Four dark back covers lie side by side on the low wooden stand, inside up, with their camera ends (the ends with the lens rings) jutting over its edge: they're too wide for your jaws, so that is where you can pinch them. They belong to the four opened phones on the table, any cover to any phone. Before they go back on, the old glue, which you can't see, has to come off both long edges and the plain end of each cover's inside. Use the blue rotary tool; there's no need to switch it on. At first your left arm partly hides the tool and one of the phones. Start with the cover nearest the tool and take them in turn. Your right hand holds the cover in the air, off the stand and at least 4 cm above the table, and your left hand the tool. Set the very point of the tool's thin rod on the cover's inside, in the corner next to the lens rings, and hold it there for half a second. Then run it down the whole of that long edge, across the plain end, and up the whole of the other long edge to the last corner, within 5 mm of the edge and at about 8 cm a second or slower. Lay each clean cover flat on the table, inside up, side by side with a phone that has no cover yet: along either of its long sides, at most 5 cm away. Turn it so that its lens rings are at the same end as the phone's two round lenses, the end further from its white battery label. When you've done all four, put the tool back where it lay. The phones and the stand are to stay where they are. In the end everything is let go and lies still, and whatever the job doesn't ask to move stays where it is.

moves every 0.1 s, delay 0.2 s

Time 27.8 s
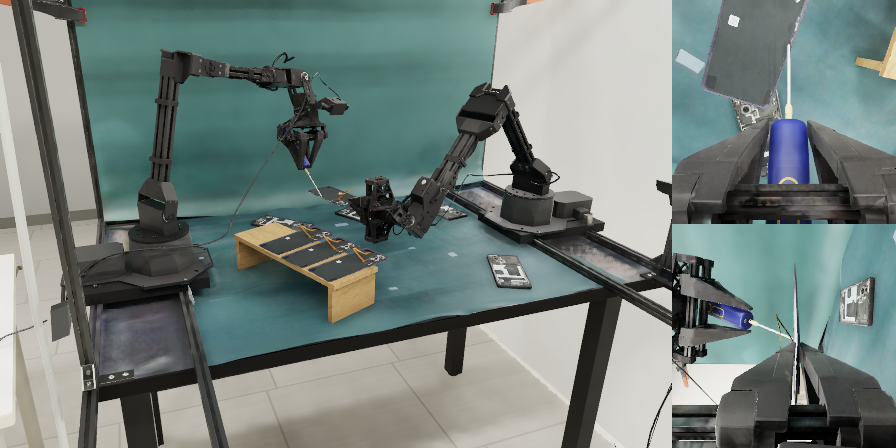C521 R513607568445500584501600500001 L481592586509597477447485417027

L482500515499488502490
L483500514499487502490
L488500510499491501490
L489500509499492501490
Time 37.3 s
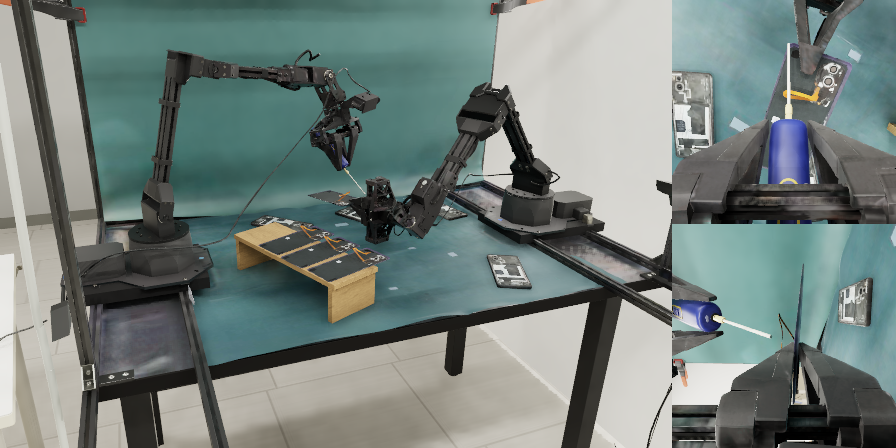C521 R515608569445502583503600500002 L506587575525596487440504420027

R526497528492502496499 L466484529495493500490
R528498529492502496499 L467483525495494499490
R530500530492502495499 L468482522495495498490
R531500531492502495499 L467482521495495498490
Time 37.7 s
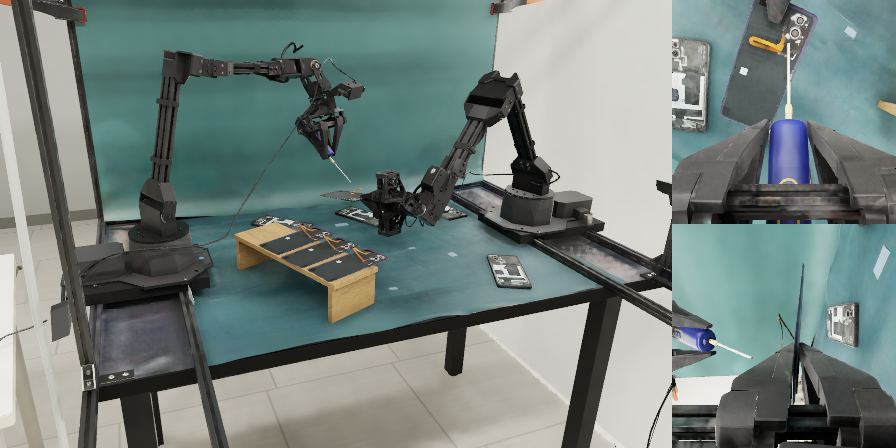C521 R524607578446512583508599491002 L494583584524595480447496416027

R532501532491502495499 L465482520495495498490
R532502532491502495499 L464482519494495498490
R532502532492502495499 L464481517494495498490
R533503532492502494499 L470483515496496498490
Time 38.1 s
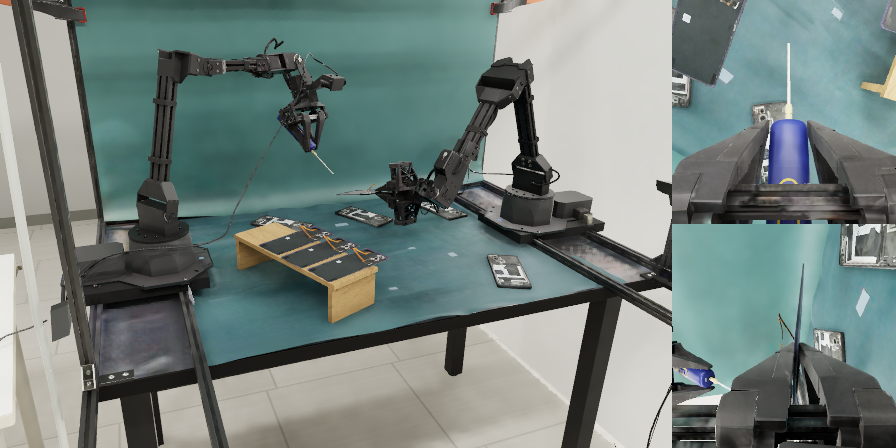C521 R535606589448523582513597481002 L483580589525593473451488414027

R533504532492502494499 L475484512497497497490
R533504531492502494499 L479485510498497497490
R533505531492502494499 L487488508500498497490
R533505532493502494499 L492490507
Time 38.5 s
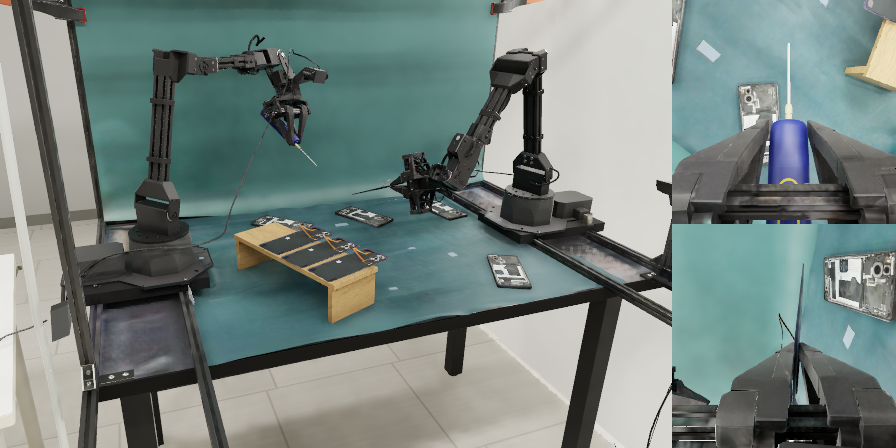C521 R545606599451533581517594471002 L475578591526591468454483413027

R533505531493501493499 L497492505
R534506531493501493499 L498492504
R534507531492502493499 L498493505
R532507529493502493499 L498493505
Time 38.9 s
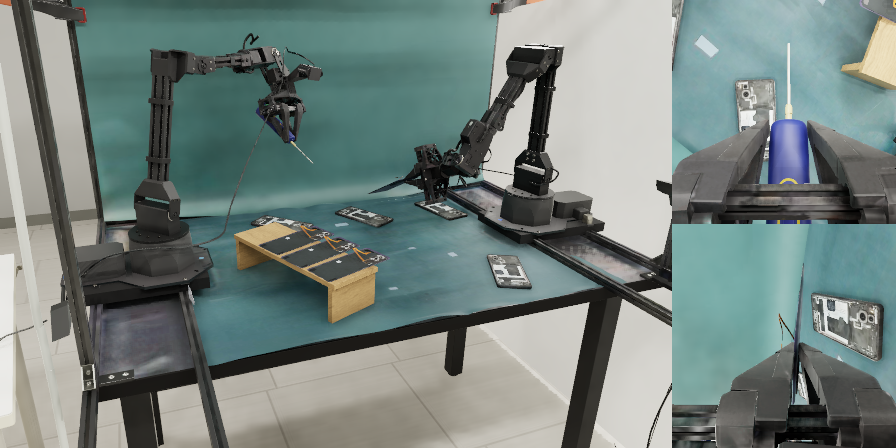C521 R556606610454543577522590463002 L474577592527591468454483413027

R529512526494501494499 L498494504
R526516523494501494499 L498496503
R517522515497500495499 L499498502
R509525507499500496499
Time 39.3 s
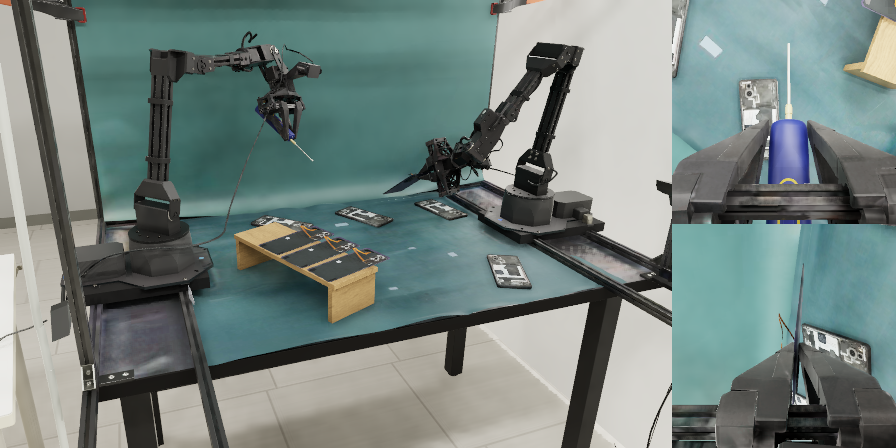C521 R565608619457551575524586455002 L473575593528591470454485412027

R505523501500499496499
R504519500500499496499
R504514500499500495514
R504511499498500495511
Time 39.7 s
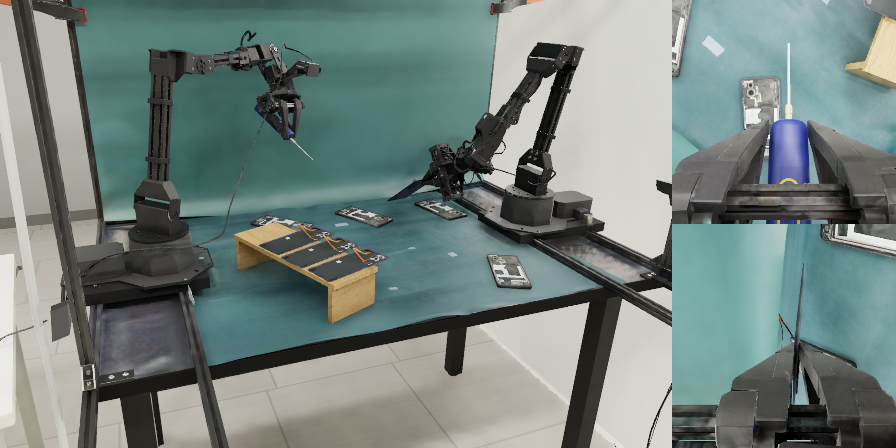C521 R566613620457552574525585454003 L473575593529591470454485412027

R506514497496500494523
R506517495494500493515
R507521495493501493524
R507523496492501493516
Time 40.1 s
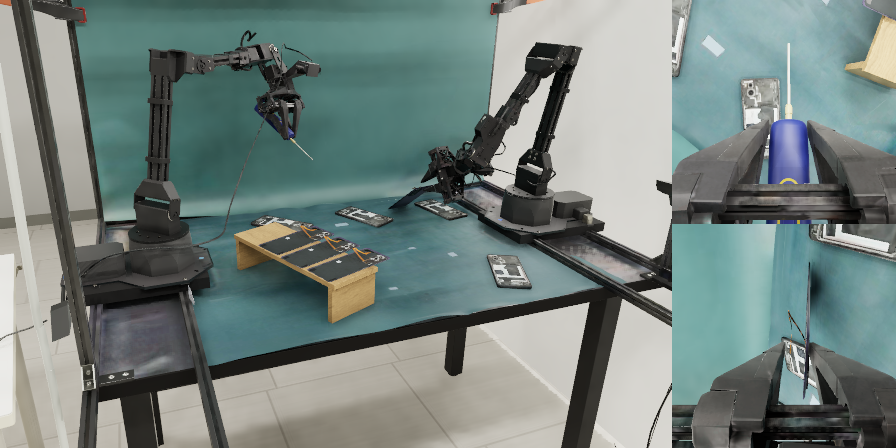C521 R567616618459558570528582450029 L473575593529591470454485412027

R506525497492500492521
R506527498492500492514
R506527499493501492514
R506526499494501492507
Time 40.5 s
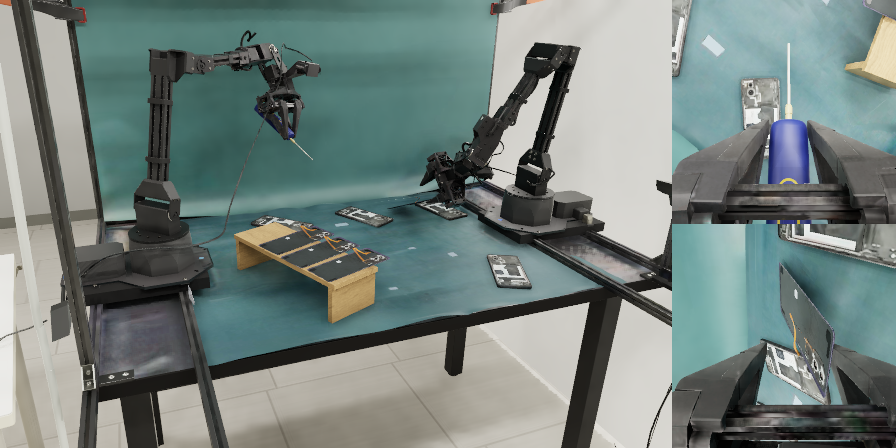C521 R567622617462566564532575442055 L473575593529591470454485412027

R506520496491500491500
R507515493487500490500
R508510490486501491500
R507506489488502494500
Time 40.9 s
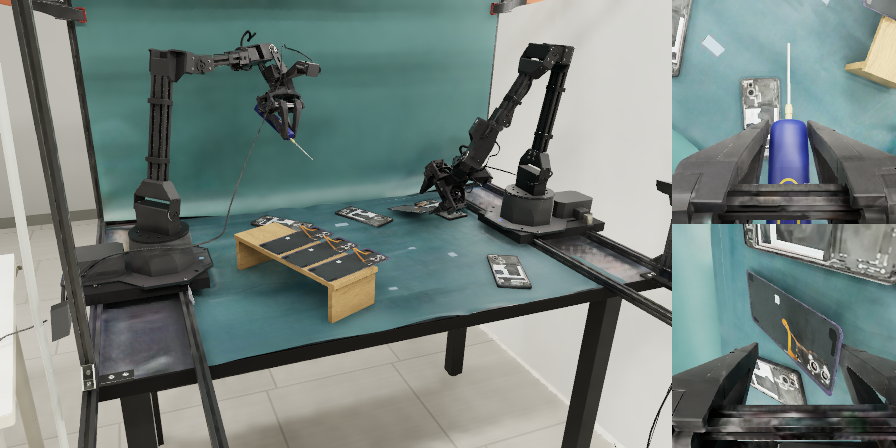C521 R569627616468576556540565435060 L473575593529591470454485412027

R505505490491502495500
R504504490493502496500
R505504491495502497500
R505503491496501498500
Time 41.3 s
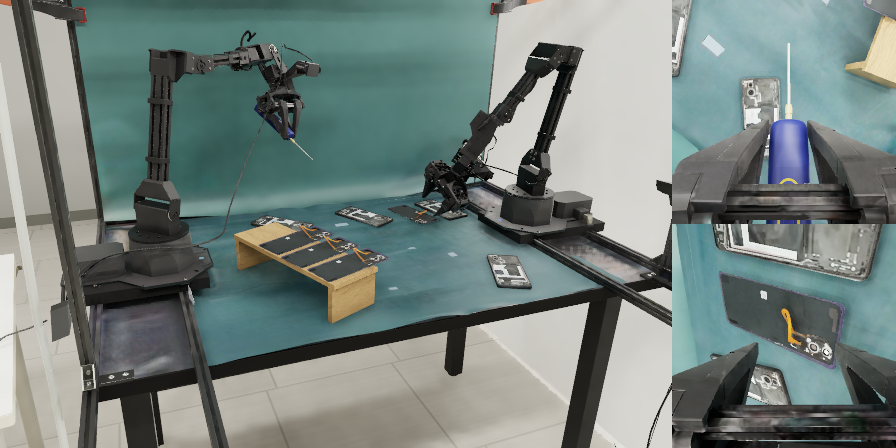C521 R571627613472582550542557430060 L473575593529591470454485412027

R505503491497500497500
R504504492498500497500
R503505494
R501504496
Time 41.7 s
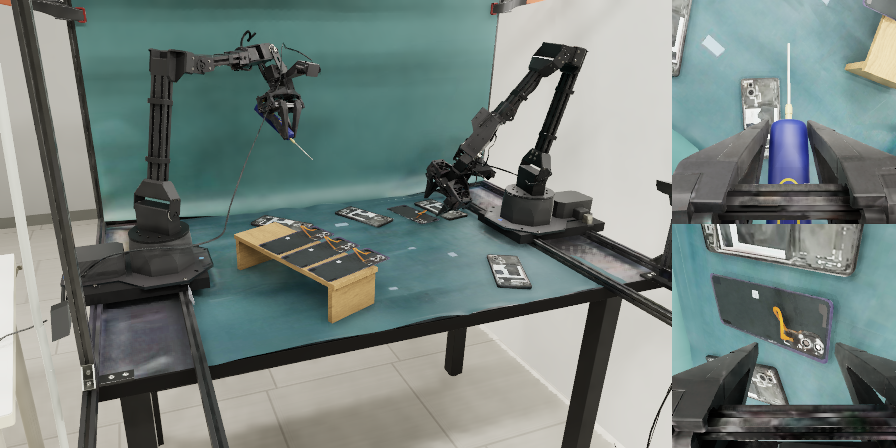C521 R572627612474584548542554427060 L473575593529591470454485412027

R501504497
R500504497
R500504497
R500503498
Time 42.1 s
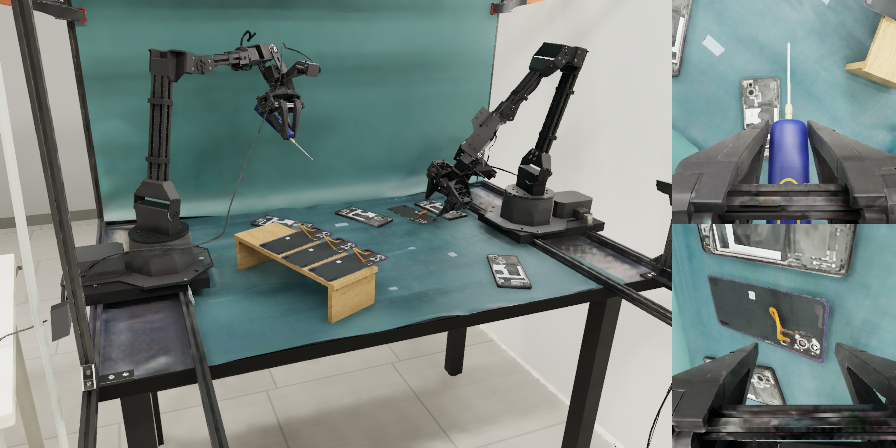C521 R572627611474584547542554427060 L473575593529591470454485412027

R500502498
hold
hold
hold
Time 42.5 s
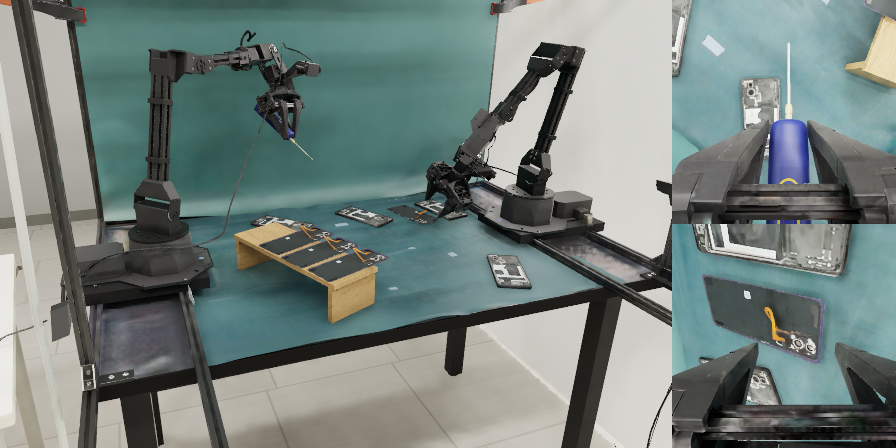C521 R572628611475585547543553427060 L473575593529591470454485412027

hold
R497494498501498501500
R494489496502496502500
R487476490505490504500
R482466486507485505500
R477465481508482506494
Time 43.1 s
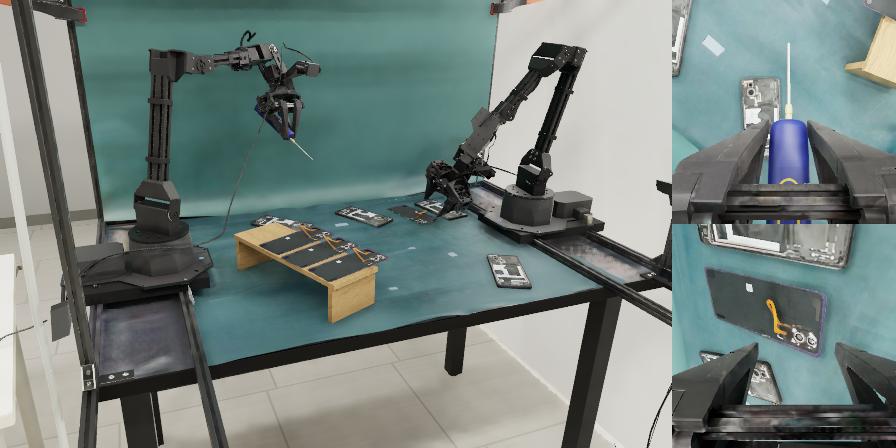C521 R570624609471583548546556431060 L473575593529591470454485412027

R474469480508481507494
R472480479508480508495
R471488478508480509500
R470494477507480509500
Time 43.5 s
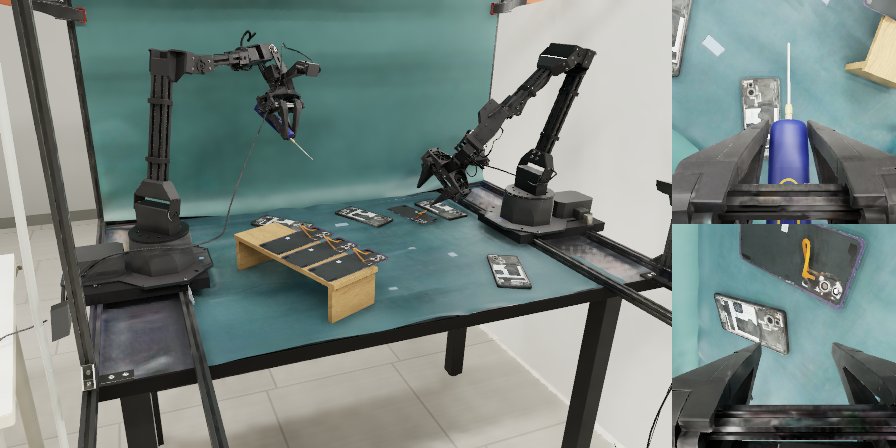C521 R561614601452575546555566450054 L473575593529591470454485412027

R469496476507479509500
R469497476507478510500
R470497476507478510500
R471498475507478510495
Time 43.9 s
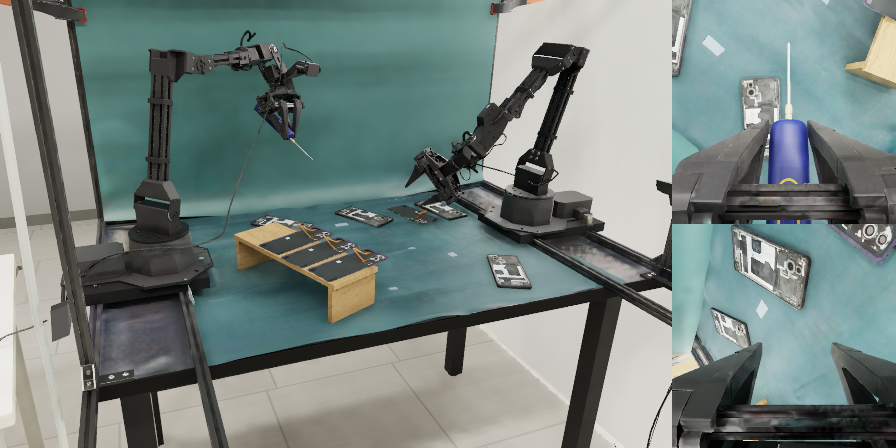C521 R550613593433565537556576468054 L473575593529591470454485412027

R473499476506479509495
R474500476506478509500
R473499476506478510500
R473499477505479511500
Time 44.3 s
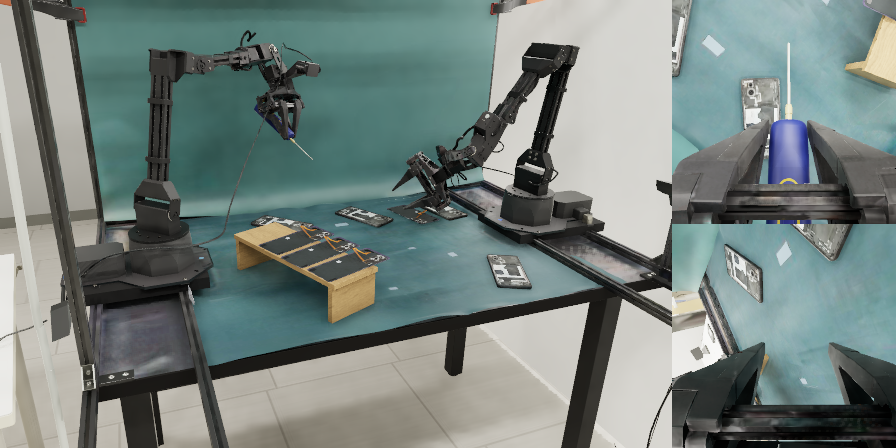C521 R540613583419554521552584485049 L473575593529591470454485412027

R473498479504479511500
R471496479503479512500
R470494478503479513500
R470494478502480513494
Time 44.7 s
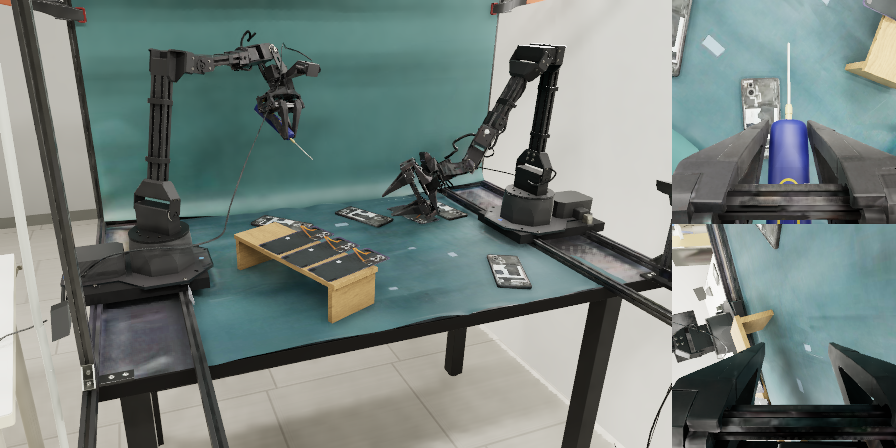C521 R532614576411545503545589497049 L473575593529591470454485412027

R470493477500480513494
R470492478499480513495
R471492479498480513500
R471492479497480513500
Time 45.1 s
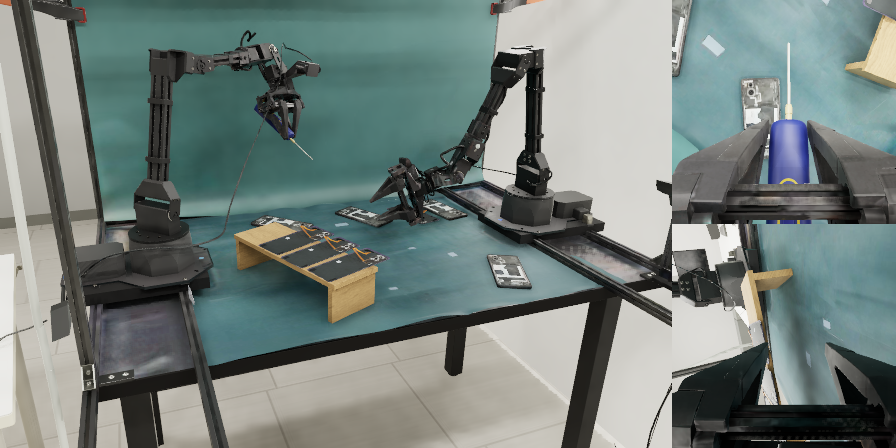C521 R521614566408532478531595507043 L473575593529591470454485412027

R471492479497481513500
R471491479496481513500
R471490478495481512500
R473490481494482511500
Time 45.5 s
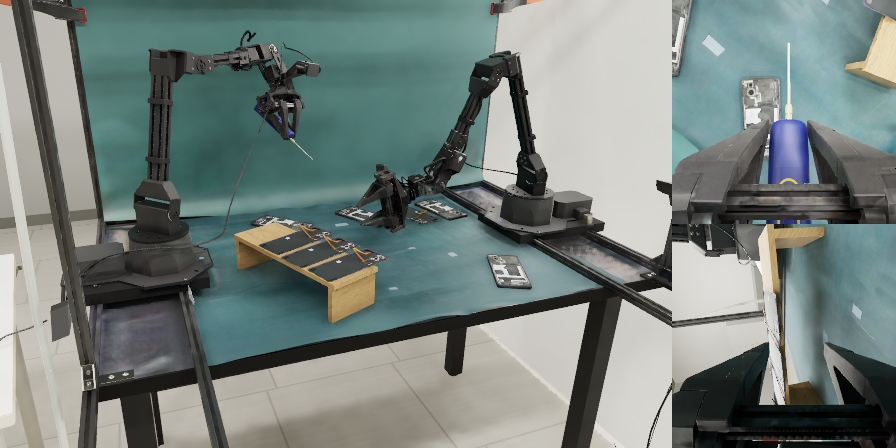C521 R511614557413519454517598508042 L473575593529591470454485412027

R476490484494485510500
R480489489495488509500
R484490492497491508495
R486492495497494506495
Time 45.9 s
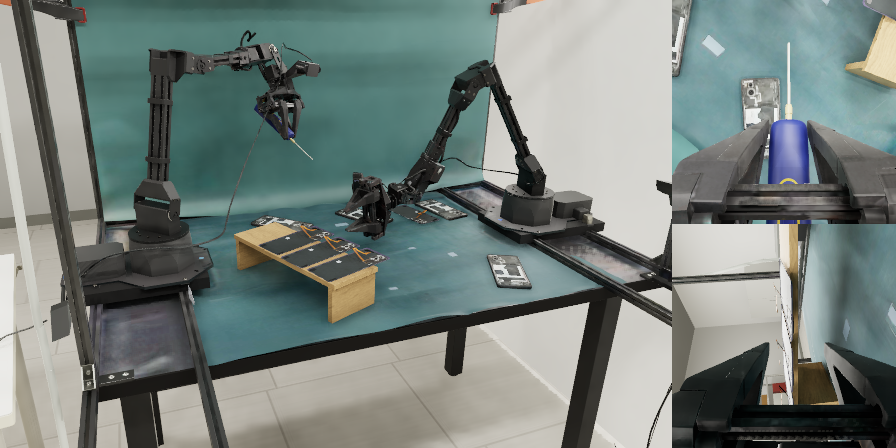C521 R504614550422509438508600505041 L473575593529591470454485412027

R488492497498497505500
R489490499498498505500
R490490499498498505500
R492489501498499504500
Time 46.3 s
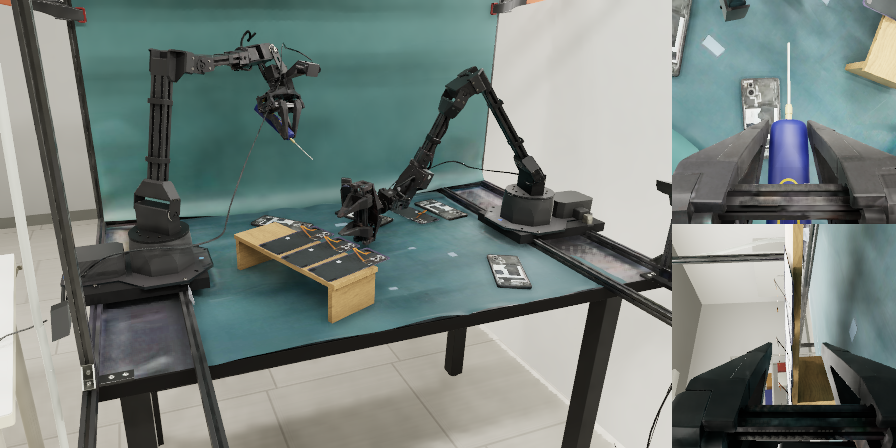C521 R501616547426506433505600503038 L473575593529591470454485412027

R492490502498500504500
R492492501498501503500
R492491501499501503500
R494489502499501503500
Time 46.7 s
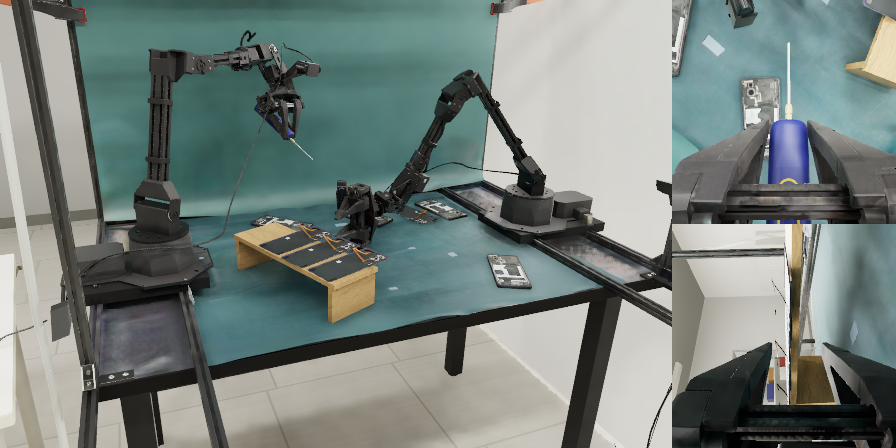C521 R500617546427505432504600503038 L473575593529591470454485412027

R495488503499501503500
R496488503499501503500
R496488503499501503500
R497487502499501503500
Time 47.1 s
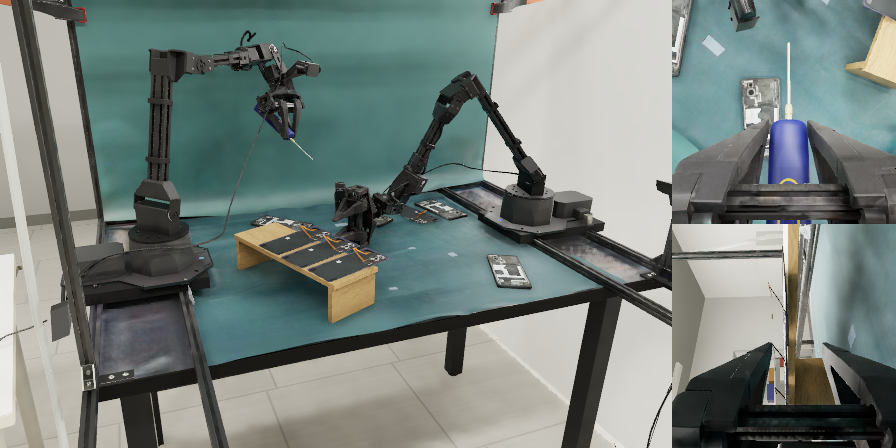C521 R499617546427505432504600502038 L473575593529591470454485412027

R496486503499501503500
R497488502499501503500
R498489501499501503500
R498490501
R499492501
R500495500
R500497500
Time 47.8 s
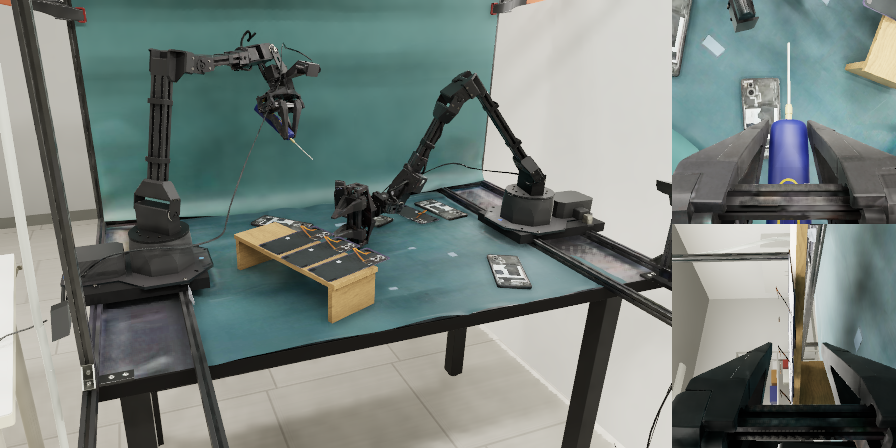C521 R499615546426502432502600501038 L473575593529591470454485412027

hold
hold
hold
R497501497
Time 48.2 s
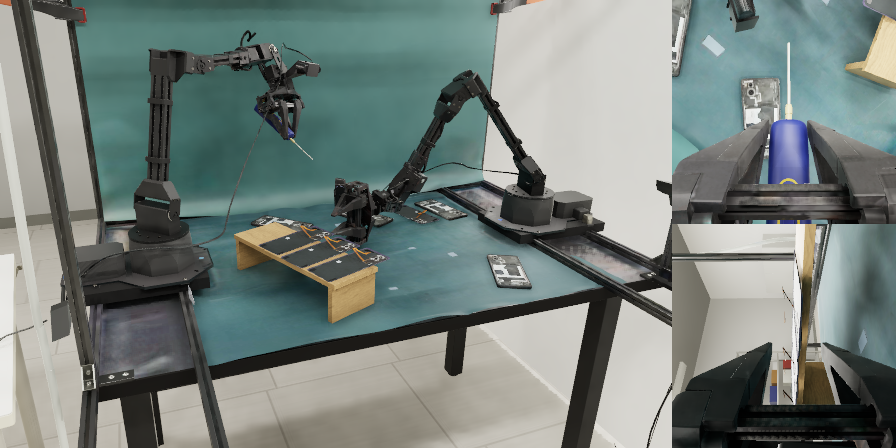C521 R498614546426502433501600501038 L473575593529591470454485412027

R494502495
R488502489
R486505484
R489508485
R491511486500499497500
R491512489500499497500
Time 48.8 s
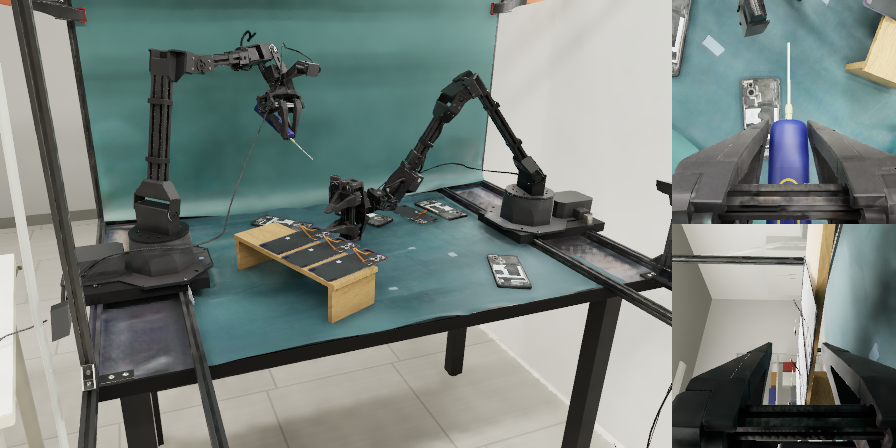C521 R494612543426500433499600502038 L473575593529591470454485412027

R491511491500500497500
R493511491
R494511492499500497500
R495512492499499497500
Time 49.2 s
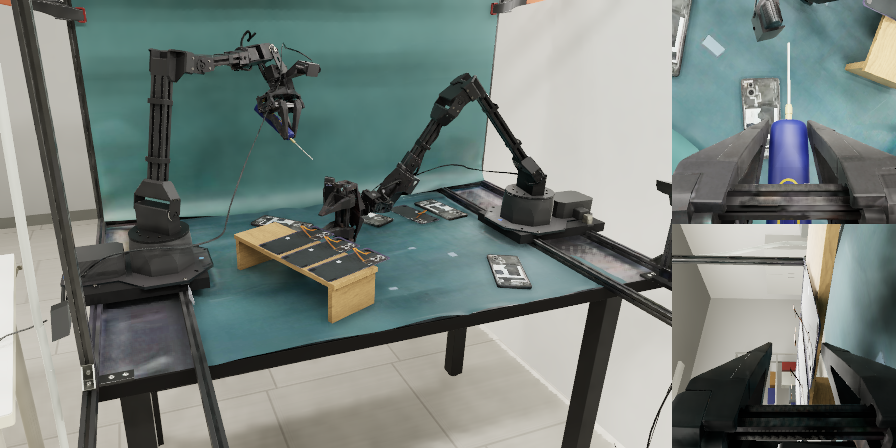C521 R490612540426501433499600502038 L473575593529591470454485412027

R495511492
R495512492
R497511493500500497462
R499510495500500497462
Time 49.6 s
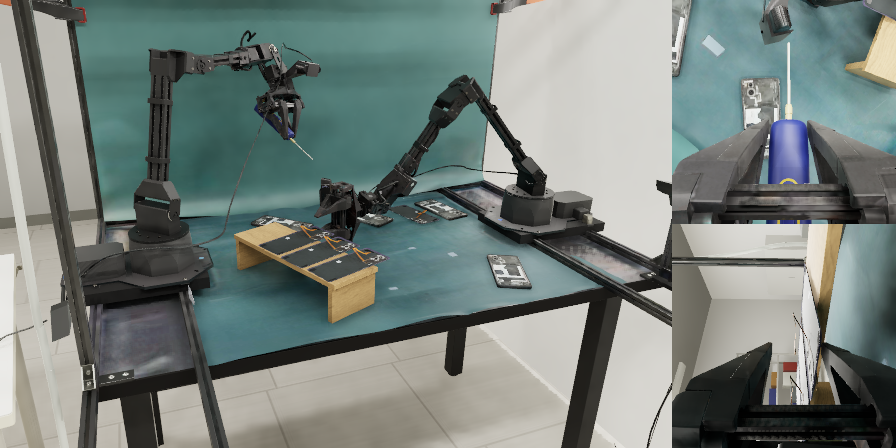C521 R488612538426501433499600502031 L473575593529591470454485412027

R500511497500500497476
R500509498
R501510498
R501510498
